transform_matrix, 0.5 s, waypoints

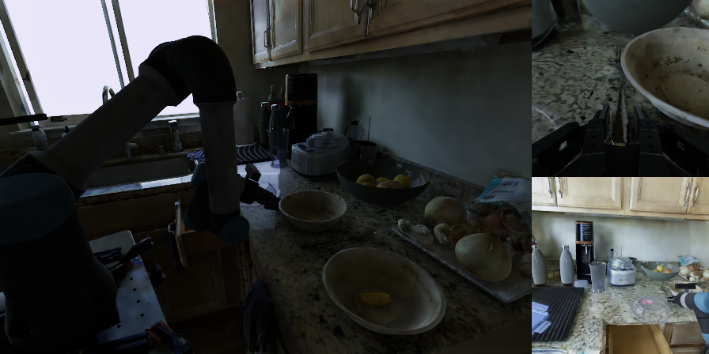R 577 124 22, 81 -31 -50, -35 -94 0, 28. Camera 98 -480 424, 53 77 -37, 81 -58 -4
matrix: 0.468 -0.353 0.810 0.577 -0.174 -0.936 -0.307 0.124 0.866 0.002 -0.499 0.022; gripper: 0.028

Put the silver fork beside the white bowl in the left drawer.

matrix: 0.468 -0.359 0.808 0.583 -0.178 -0.933 -0.312 0.123 0.866 0.002 -0.500 0.022
